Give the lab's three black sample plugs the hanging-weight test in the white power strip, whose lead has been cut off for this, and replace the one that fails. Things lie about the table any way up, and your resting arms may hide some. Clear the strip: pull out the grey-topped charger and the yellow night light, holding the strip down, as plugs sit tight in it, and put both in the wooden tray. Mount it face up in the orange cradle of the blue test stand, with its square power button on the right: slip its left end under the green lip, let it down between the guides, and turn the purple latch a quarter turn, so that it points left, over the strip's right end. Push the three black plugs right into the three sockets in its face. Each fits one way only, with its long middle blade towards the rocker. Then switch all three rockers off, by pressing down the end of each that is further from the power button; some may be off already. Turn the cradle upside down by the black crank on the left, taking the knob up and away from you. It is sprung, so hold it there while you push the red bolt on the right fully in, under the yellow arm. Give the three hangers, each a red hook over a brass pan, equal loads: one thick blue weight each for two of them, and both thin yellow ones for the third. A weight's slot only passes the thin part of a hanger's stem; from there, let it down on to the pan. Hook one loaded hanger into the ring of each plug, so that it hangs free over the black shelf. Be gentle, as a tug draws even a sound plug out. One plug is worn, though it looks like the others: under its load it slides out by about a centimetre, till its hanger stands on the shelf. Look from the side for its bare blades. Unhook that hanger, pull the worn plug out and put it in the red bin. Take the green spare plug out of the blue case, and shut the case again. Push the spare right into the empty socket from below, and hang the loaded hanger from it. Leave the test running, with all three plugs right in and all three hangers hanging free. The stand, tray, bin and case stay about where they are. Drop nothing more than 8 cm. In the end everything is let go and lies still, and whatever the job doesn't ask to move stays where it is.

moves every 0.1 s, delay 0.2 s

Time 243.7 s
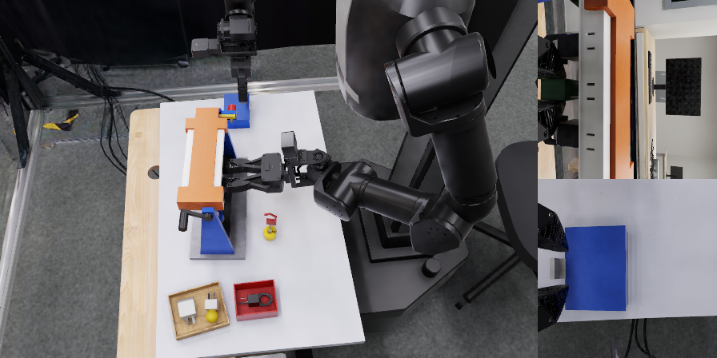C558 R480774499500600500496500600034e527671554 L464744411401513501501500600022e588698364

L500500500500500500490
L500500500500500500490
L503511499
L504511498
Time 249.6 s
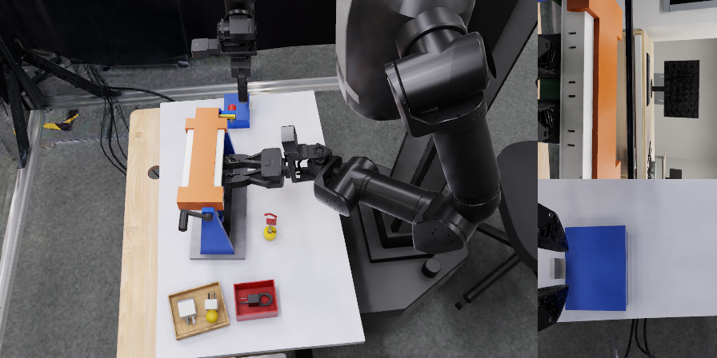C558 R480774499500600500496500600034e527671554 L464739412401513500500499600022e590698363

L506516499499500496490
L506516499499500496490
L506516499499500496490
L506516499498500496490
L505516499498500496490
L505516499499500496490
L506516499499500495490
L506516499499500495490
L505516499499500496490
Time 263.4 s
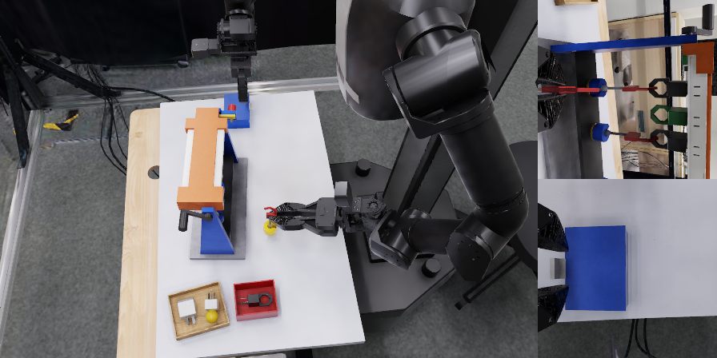C558 R480774499500600500496500600034e527671554 L498766397404524514515500599007e598689352

L507511496499500497494
L507511496499500497494
L507511496499500497494
L507511496499500497494
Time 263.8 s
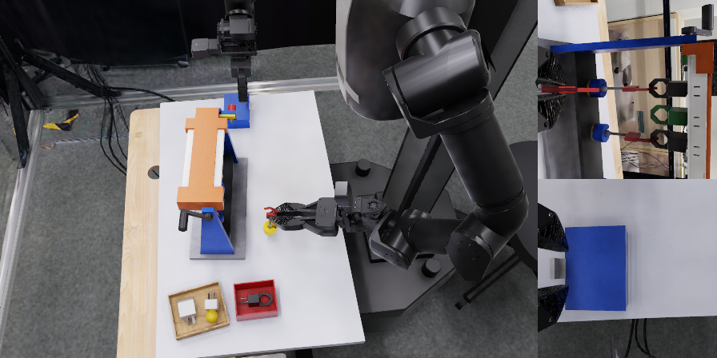C558 R480774499500600500496500600034e527671554 L498767397404524514514500599007e598689352

L507511496499500497494
L507511496499499497494
L507511497499499497494
L507511497498500496494
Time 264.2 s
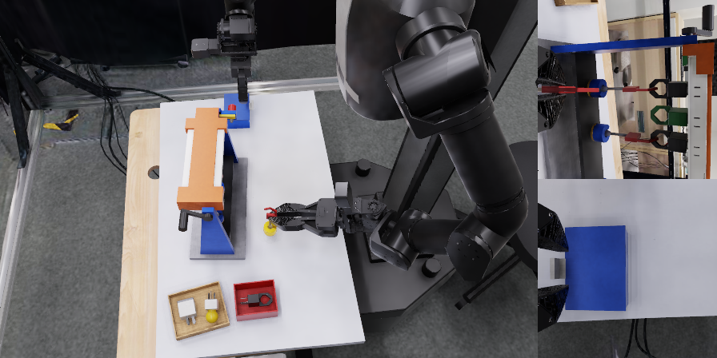C558 R480774499500600500496500600034e527671554 L498767397404524514515500599007e598689352

L507511496498500497494
L507509496499500497494
L508511495499500497494
L508511496499500497494
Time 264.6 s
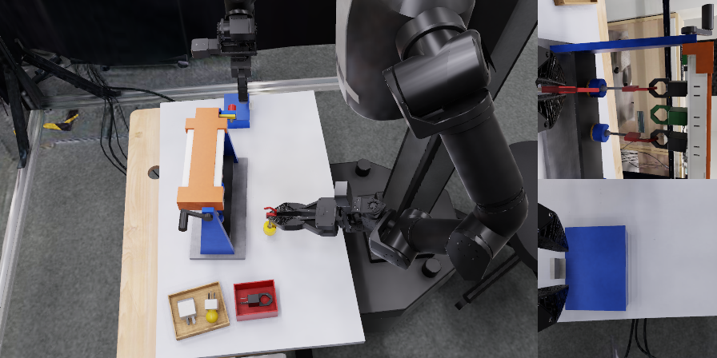C558 R480774499500600500496500600034e527671554 L498767397404524514514500599007e598689352

L508512496498500497494
L507511497498500497494
L507511496499499496494
L507511496499499496494
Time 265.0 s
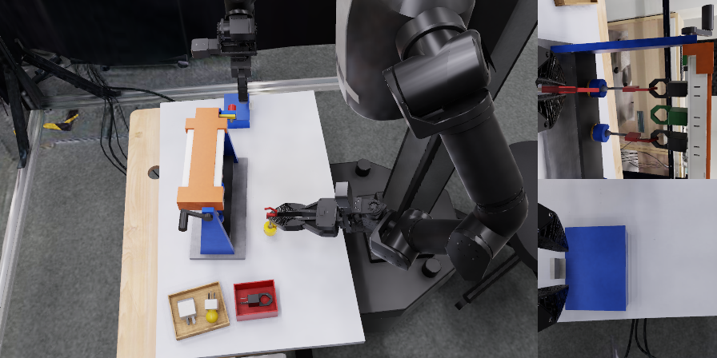C558 R480774499500600500496500600034e527671554 L498767397404524514515500599007e598689352

L507510496499500497494
L508511496499500497494
L508511496498500497494
L507511496498500497494
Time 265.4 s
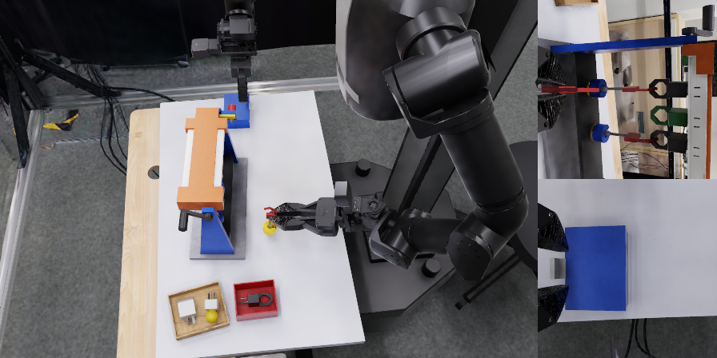C558 R480774499500600500496500600034e527671554 L498767397404524514514500599007e598689352

L507511496499500497494
L507511496499500497494
L507511496499500497494
L507511496499500497494
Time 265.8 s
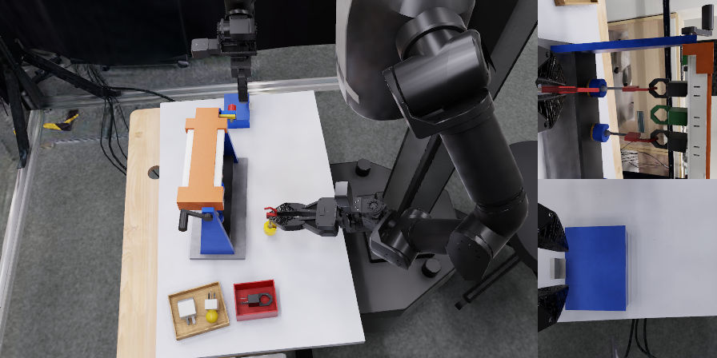C558 R480774499500600500496500600034e527671554 L498767397404524514514500599007e598689352

L507511496499500497494
L507511496498499496494
L507511496498499496494
L507510497499500497494
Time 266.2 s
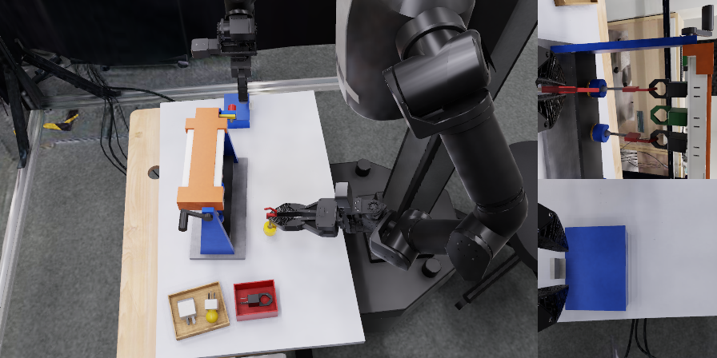C558 R480774499500600500496500600034e527671554 L498767396404524514514500599007e598689352

L508511496499500497494
L508511496499500497494
L507511496499500497494
L507511496499500497494
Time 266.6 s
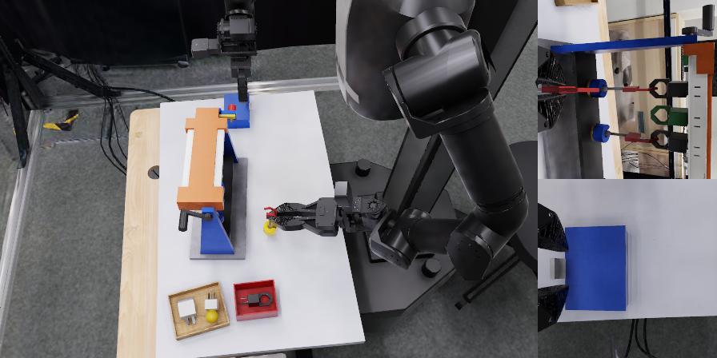C558 R480774499500600500496500600034e527671554 L498767397404524514514500599007e598689352

L507511496499500497494
L508511496498500497494
L508511496498500497494
L507511496499500496494
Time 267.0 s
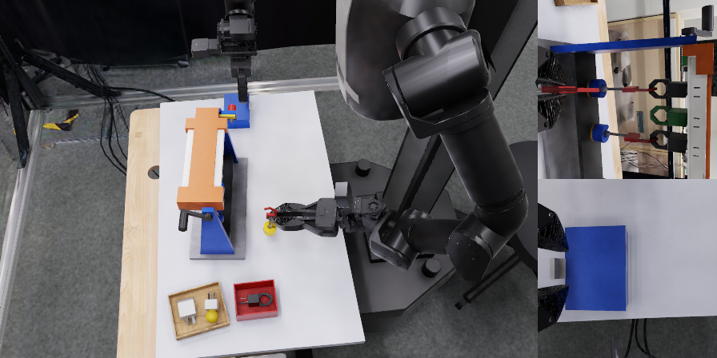C558 R480774499500600500496500600034e527671554 L498766397404524514515500599007e598689352

L507511496499500496494
L508511497499500497494
L508511497498500497494
L508512497498500497494
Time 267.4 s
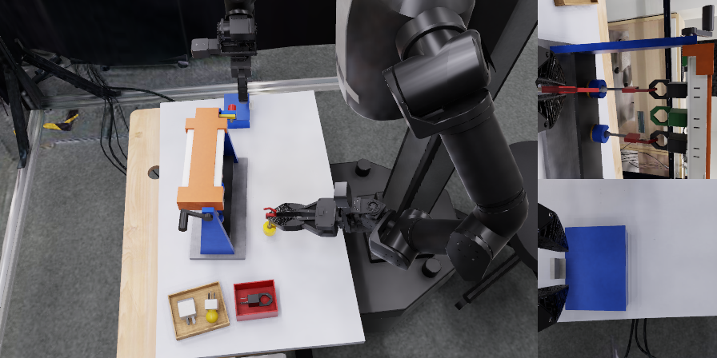C558 R480774499500600500496500600034e527671554 L498766396404524514515500599007e598689352

L507511496499499497494
L507511496499499497494
L507510496499500497494
L507511496499500497494
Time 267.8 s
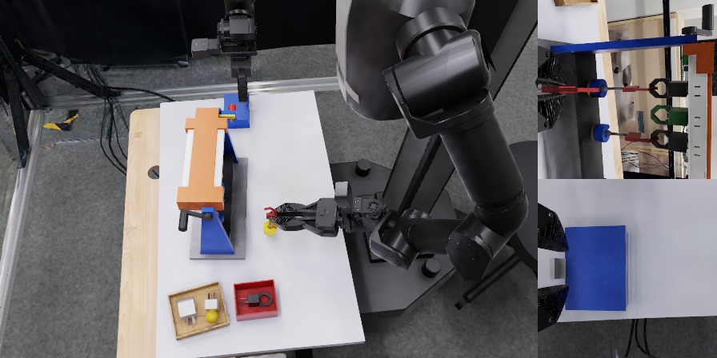C558 R480774499500600500496500600034e527671554 L498767397404524514514500599007e598689352

L507511496499500496494
L507511496499500496494
L508510497499500497494
L509511496498500497494
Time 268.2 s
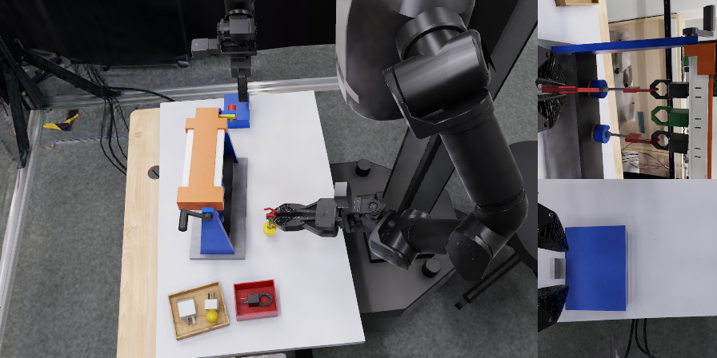C558 R480774499500600500496500600034e527671554 L498767396404524514514500599007e598689352

L495503508498496497494
L481495520498493496494
L465482534500491497494
L457479537500490498494
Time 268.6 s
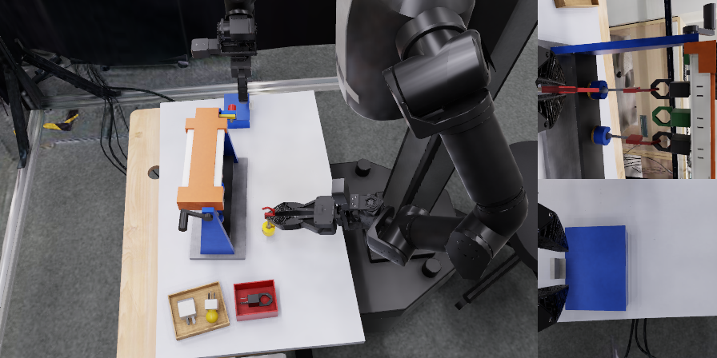C558 R480774499500600500496500600034e527671554 L495766399404526510511502599007e598690353

L462487527501493498494
L470499514501497498494
L482510502499499497494
L488512499499500497494
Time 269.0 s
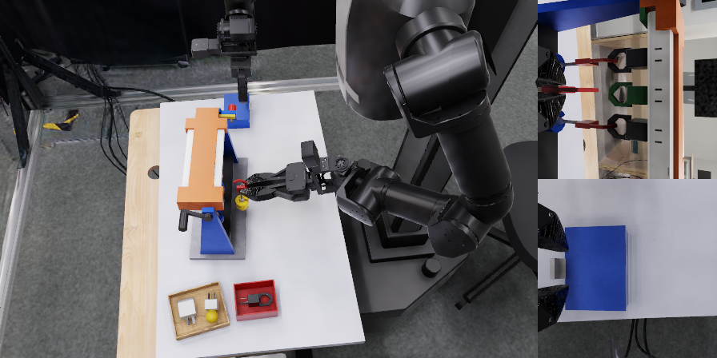C558 R480774499500600500496500600034e527671554 L478757410403525500500500600007e595695362

L498514498499500497494
L503513498499500497494
L506513499499500497494
L507512499499500496494
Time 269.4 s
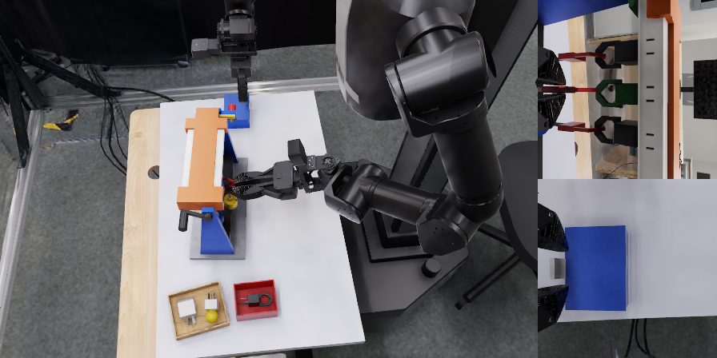C558 R480774499500600500496500600034e527671554 L472756411403525499499500600007e591697363

L507512499499500496494
L507512498499500497494
L507513498499500497494
L507513498499500497494
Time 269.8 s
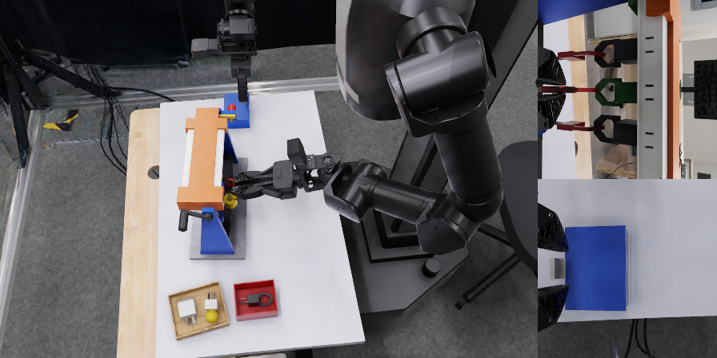C558 R480774499500600500496500600034e527671554 L472756411403525499499500600007e591697364

L507512498499500497494
L507512498499500497494
L507513499499500496494
L507513499499500496494
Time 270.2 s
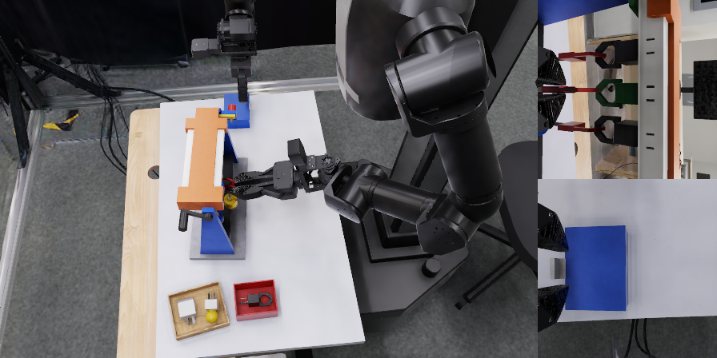C558 R480774499500600500496500600034e527671554 L472756411403525499499500600007e591697364

L507512499499500497494
L507512498499500497494
L507512498499500497494
L507513499499500496494
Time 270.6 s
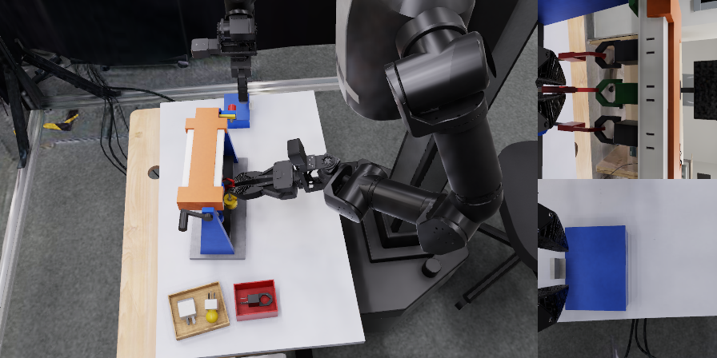C558 R480774499500600500496500600034e527671554 L472756411403525499499501600007e591697364

L507513499499501496494
L507512498499501497494
L507512498499500497494e504499503
L507513498499500497494e504499503
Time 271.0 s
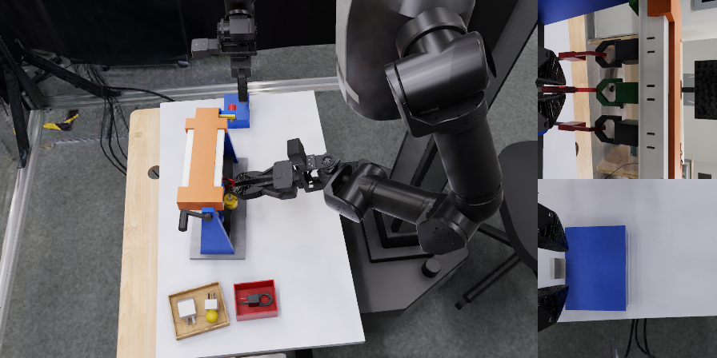C558 R480774499500600500496500600034e527671554 L472756411403525499500501600007e591697364

L507514499499500496494
L507513498499500496494
L507512499499500497494
L507512499499500497494
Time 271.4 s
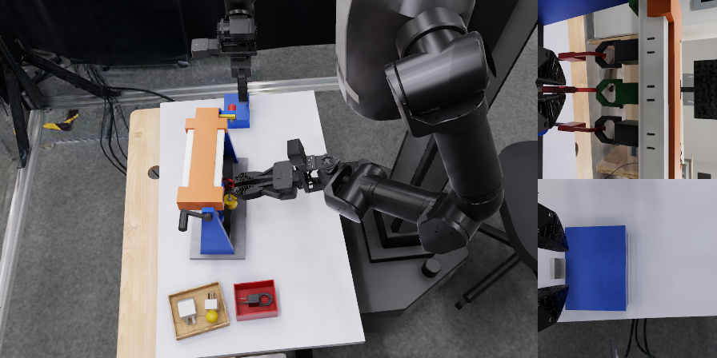C558 R480774499500600500496500600034e527671554 L472757411403525499499501600007e591697364

L508513498499500497494
L508513498499500496494
L507513499499500496494
L507512499499500497494
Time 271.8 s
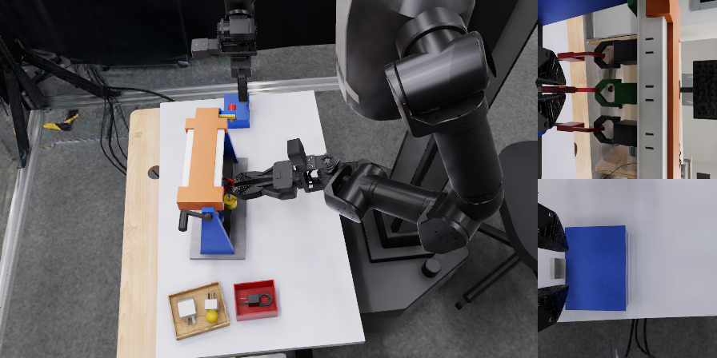C558 R480774499500600500496500600034e527671554 L472756411403525499499501600007e591697364

L507512498499500497494
L507513498499500497494
L507513499499500496494
L507513499499500496494
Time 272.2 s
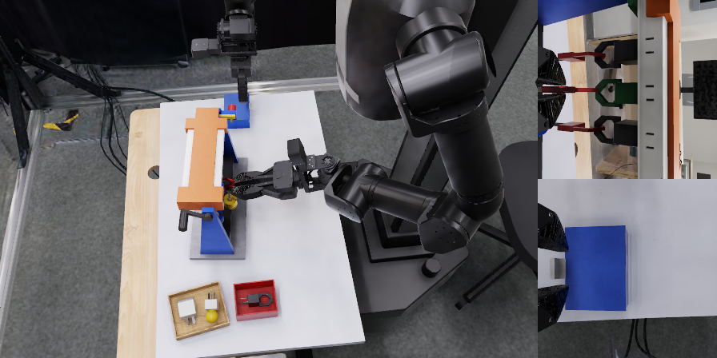C558 R480774499500600500496500600034e527671554 L472756411403525499499501600007e592697364

L507511499500500497494
L507512498500500497494
L507513499499501497494
L507514499499501496494
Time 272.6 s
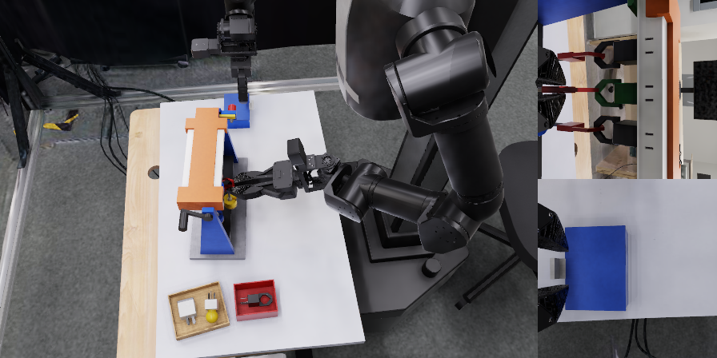C558 R480774499500600500496500600034e527671554 L472756411403525499499501600007e592697364

L507513498499500496494
L507512498499500497494
L507512498499500497494
L507513498499500497494
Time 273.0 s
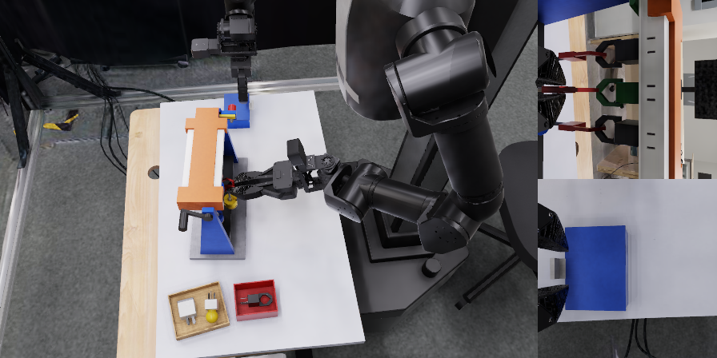C558 R480774499500600500496500600034e527671554 L472757411403525499499501600007e592697364

L507513499499500497494
L507513499499500497494
L507512499499500496494
L507512499499500496494
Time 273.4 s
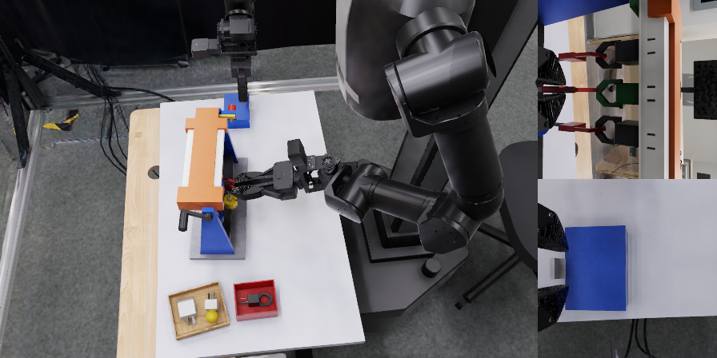C558 R480774499500600500496500600034e527671554 L472757411403525499499501600007e592697364

L507511499499500497494
L507513498499501497494
L508513498499501497494
L507513498499500496494
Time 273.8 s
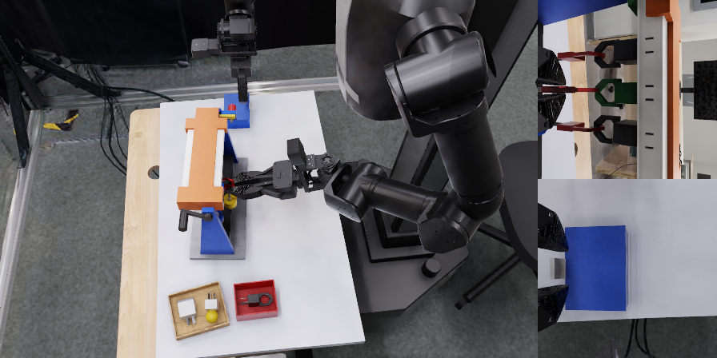C558 R480774499500600500496500600034e527671554 L472756411403525499499501600007e592697364

L507513498499500496494
L507512498499500497494
L500512499
L494513499
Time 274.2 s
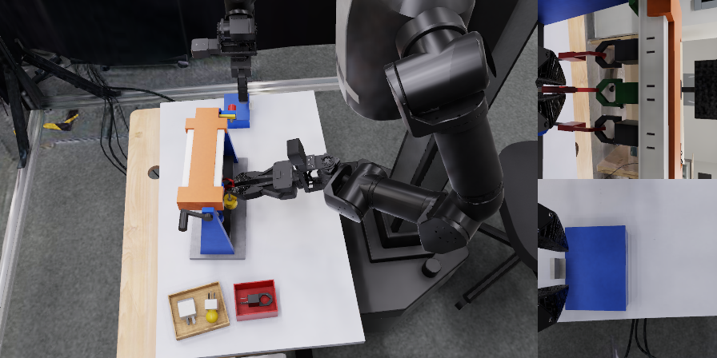C558 R480774499500600500496500600034e527671554 L472756411403525499499501600007e591697364

L495512499
L497513498500500498494
L498516499
L497515499499500497494
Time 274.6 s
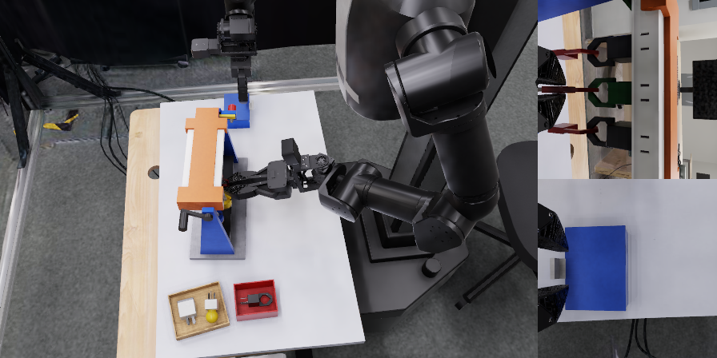C558 R480774499500600500496500600034e527671554 L468756411403525499499501600007e589698365

L500513499499500497494
L502515498499500496494
L502518498499500496494
L501518498499500497494
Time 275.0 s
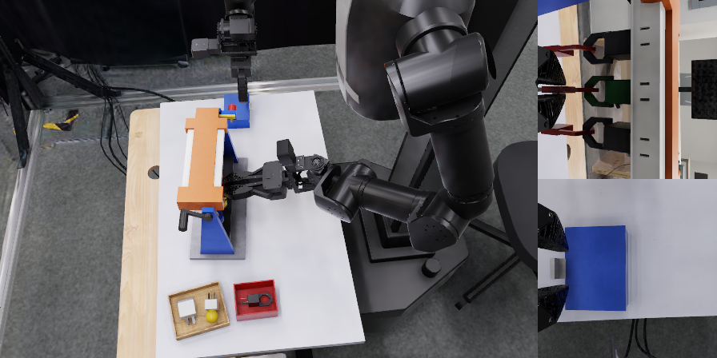C558 R480774499500600500496500600034e527671554 L465757411403524499500500600007e587699366

L503518498499500497494
L505518498499500496494e495501497
L507517498499500496515e497500496
L508515498499501496515
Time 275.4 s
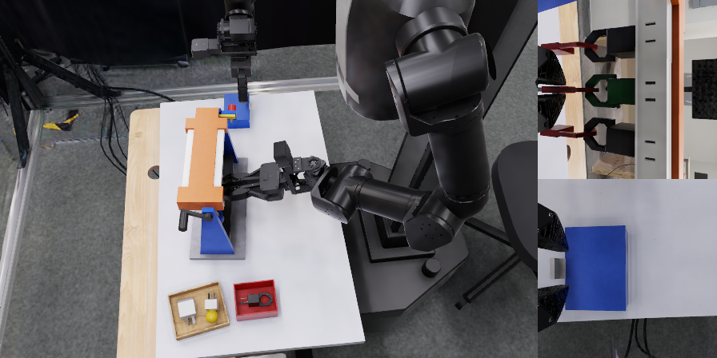C558 R480774499500600500496500600034e527671554 L464759411403524499499500600007e585700367

L508515498499501496513
L508515498499501496506
L508515498499500497500
L508515498499500497500
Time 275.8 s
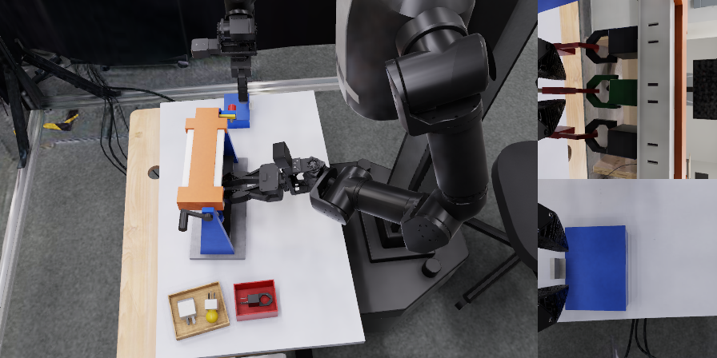C558 R480774499500600500496500600034e527671554 L464759411403524500500500600020e584700366

L508515499499500496500
L508514499499500496500
L508514499499500496500
L508514499499500496500
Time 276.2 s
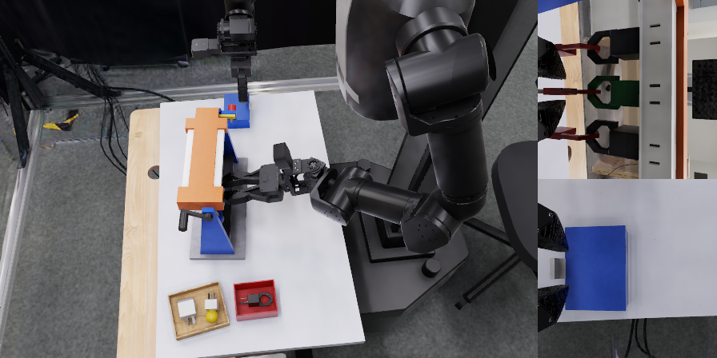C558 R480774499500600500496500600034e527671554 L464759411403524499500500600021e584700366

L508514499499501496500
L508514499499501496500
L508515499499500496500
L508515499499500496500
L508514499499500496500
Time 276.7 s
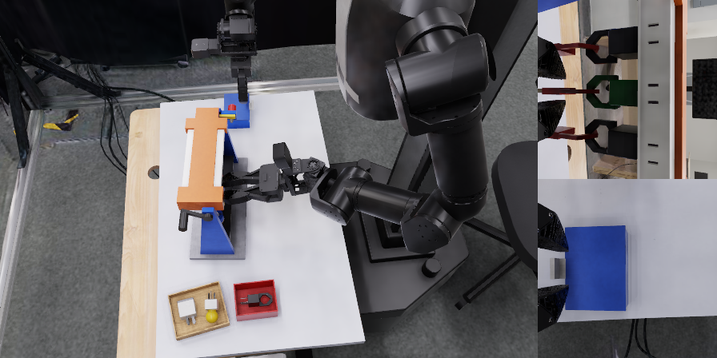C558 R480774499500600500496500600034e527671554 L464759411403524500500500600021e584700366

L508514499499500496500
L508514499499500496500
L508515499499500496500
L508514499499500497500
L508514499499500497500
L508515499499501496500
L508515499499501496500
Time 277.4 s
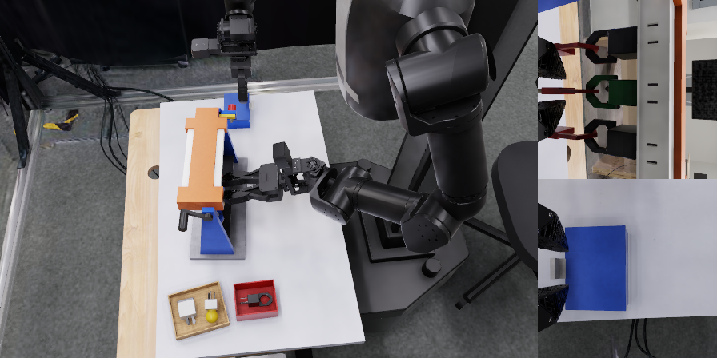C558 R480774499500600500496500600034e527671554 L464759411403524499499500600021e584700366

L508514498499500496500
L508514498499500496500
L508514499499500496500
L508515499499500496500
L508515499499500496500
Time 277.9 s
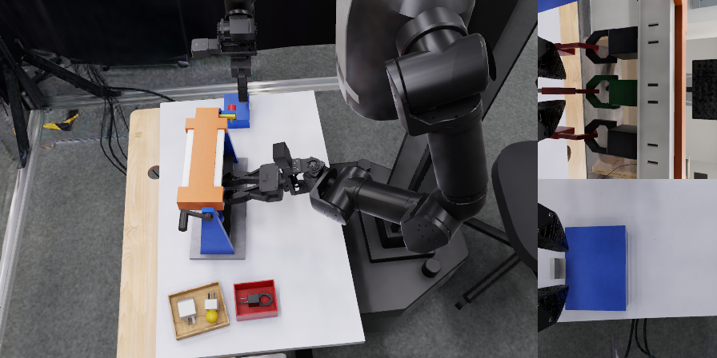C558 R480774499500600500496500600034e527671554 L464759411403524499499500600021e584700366

L508515499499500496500
L508515498499501496500
L508515498499501496500
L507510499
L506510499
L506509499
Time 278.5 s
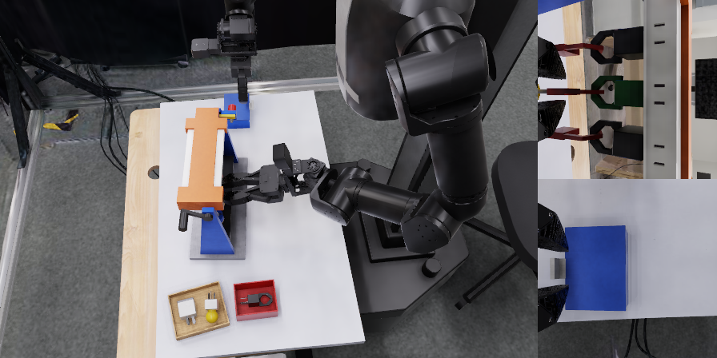C558 R480774499500600500496500600034e527671554 L464760411403525500500500600021e585700366

L506509499
L506509499
L517508499
L528506499
L540506500
L545505500
L546507500499500497505
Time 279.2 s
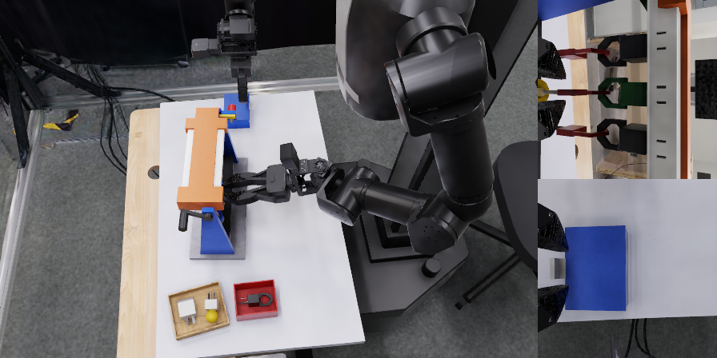C558 R480774499500600500496500600034e527671554 L471759411403525499500501600021e589698364

L544507500499500497505
L536507500
L530508500
L518508500
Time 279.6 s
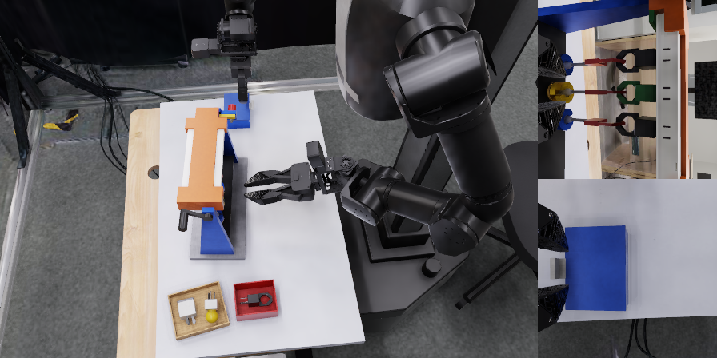C558 R480774499500600500496500600034e527671554 L486758411403525499499501600025e596694362

L510509500
L505508499
L505508498
L505508499
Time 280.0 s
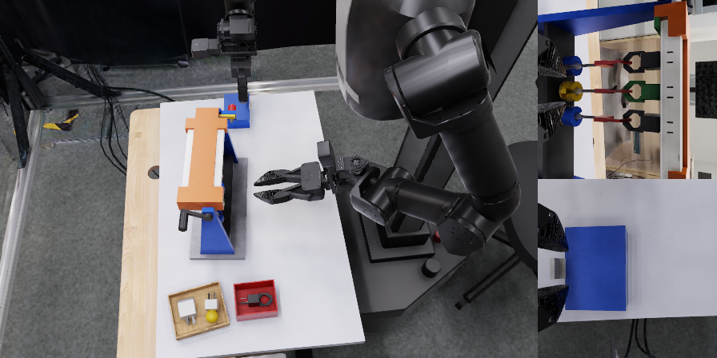C558 R480774499500600500496500600034e527671554 L489758411403525499499501600025e599693362

L505508499
L505508499
L505508499
L505508498
L504506499
L504504500
L503504500
L503504500
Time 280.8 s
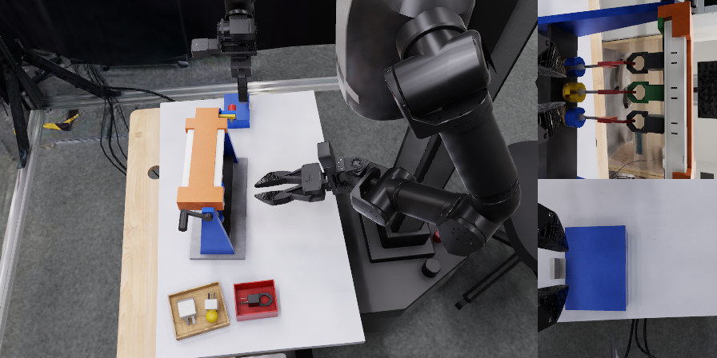C558 R480774499500600500496500600034e527671554 L490760411404526499499501600025e598693362

L503503500
L502503500
L502503500
L502502500
L502502500
L502502500
L503503500
L503503500
L502502500
L502502499
L502502499
L501502500
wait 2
L489487508501500509500
L477473517501500517500
L468466523501500522500
L466464524501500523500
L472472519501500518505
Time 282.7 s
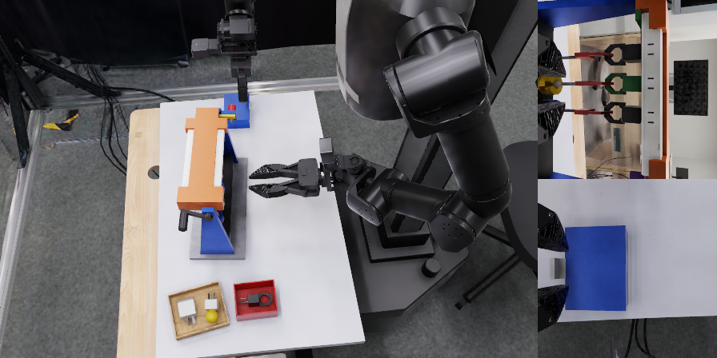C558 R480774499500600500496500600034e527671554 L484752415401510500500500600025e594697367

L478479515501500513505
L489491507500500507500
L496498503e490502500
L500502500e496500496
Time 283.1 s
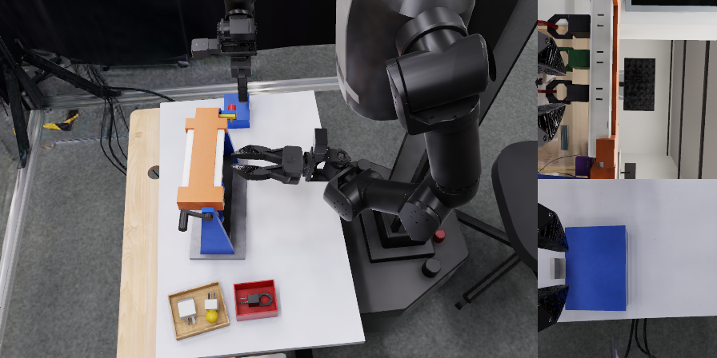C558 R480774499500600500496500600034e527671554 L474740422401485500500499600029e582702376

hold
hold
hold
hold
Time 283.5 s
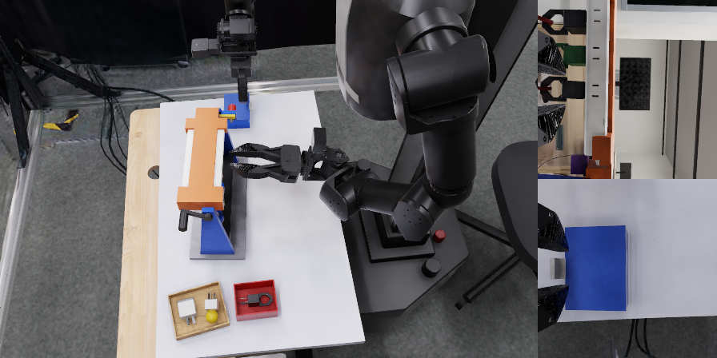C558 R480774499500600500496500600034e527671554 L474741422401485500500499600029e580703376

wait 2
L494500500
L487499500
L483497501
L484497501
L490498500e489501493
L491498500e489501492
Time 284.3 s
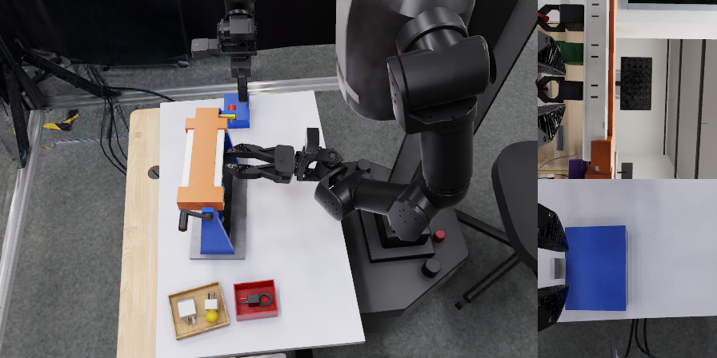C558 R480774499500600500496500600034e527671554 L470741422401486500500499600029e578703376

L492497503
L492497502
L493498501
L496498501500500500480
